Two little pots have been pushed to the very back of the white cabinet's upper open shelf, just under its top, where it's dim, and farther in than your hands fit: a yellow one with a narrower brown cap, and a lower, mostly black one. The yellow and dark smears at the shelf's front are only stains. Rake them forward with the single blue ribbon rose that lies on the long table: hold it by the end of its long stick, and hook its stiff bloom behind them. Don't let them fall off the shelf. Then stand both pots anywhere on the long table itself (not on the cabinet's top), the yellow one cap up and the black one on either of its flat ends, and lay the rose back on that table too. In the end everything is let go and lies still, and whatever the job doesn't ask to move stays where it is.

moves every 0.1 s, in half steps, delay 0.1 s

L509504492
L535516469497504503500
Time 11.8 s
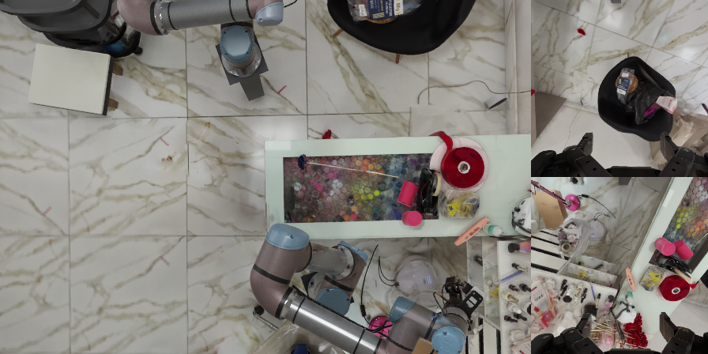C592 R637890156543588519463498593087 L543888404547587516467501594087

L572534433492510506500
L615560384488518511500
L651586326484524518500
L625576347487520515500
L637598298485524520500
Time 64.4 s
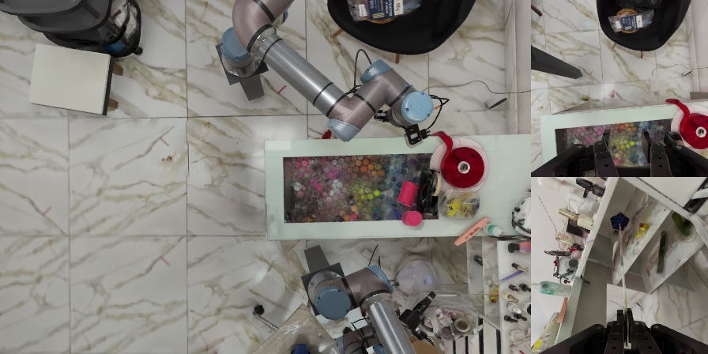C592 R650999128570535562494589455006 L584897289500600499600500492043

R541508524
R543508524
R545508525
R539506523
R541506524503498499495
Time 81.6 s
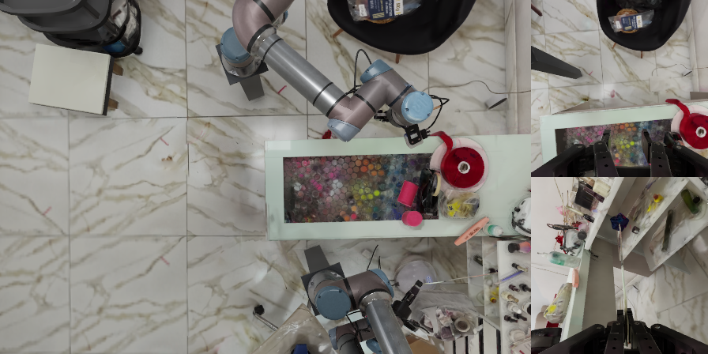C592 R634999140561544566493586449006 L584897289500600499600500492043

R461490473494492500495
R468492477496494501495
R468494475496494501495
R466494474496494501495
R464494474496494501495
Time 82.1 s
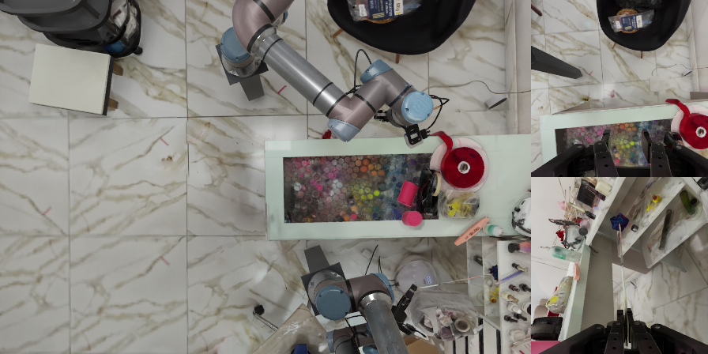C592 R629999136559546567495584446006 L584897289500600499600500492043

R461492471494494500495
R461492471494494500495
R459492470494494500495
R459492470494492500495
R459492470494492500495
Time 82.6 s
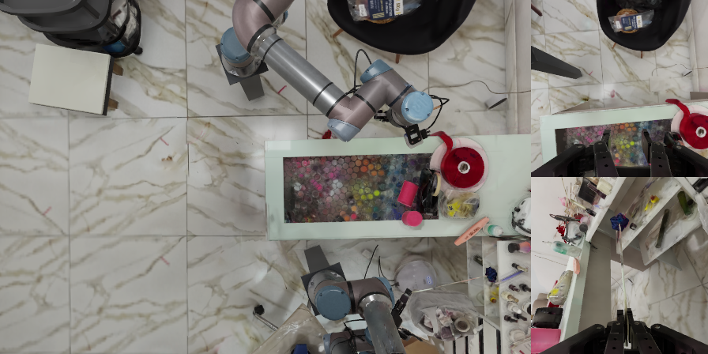C592 R623999132557548567497583444006 L584897289500600499600500492043

R469494478496494499495
R470494476496494499495
R470492476496494499495
R466492474494494500495
R463492471494494500495
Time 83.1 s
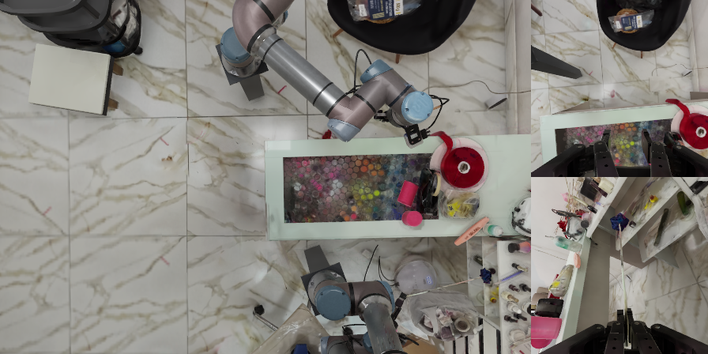C592 R618999128555549568499581442006 L584897289500600499600500492043

R461492471494494500495
R459492470494494500495
R463492471494494500495
R462490473495492496495
R464488474496492494495
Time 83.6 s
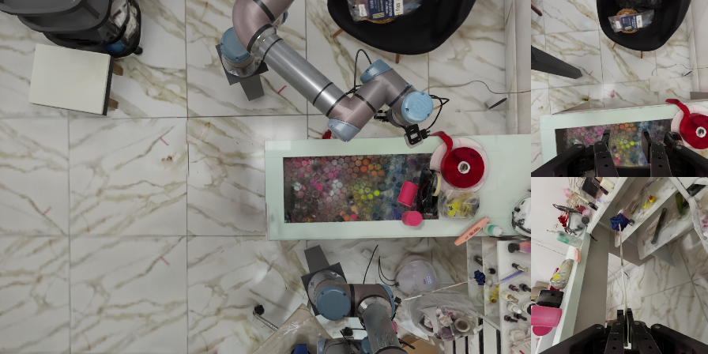C592 R612999124552551568501579439006 L584897289500600499600500492043

R466480481499490485495
R471472486504488476495
R482464498509486465495
R491458508512484458495
R499456516515484452495
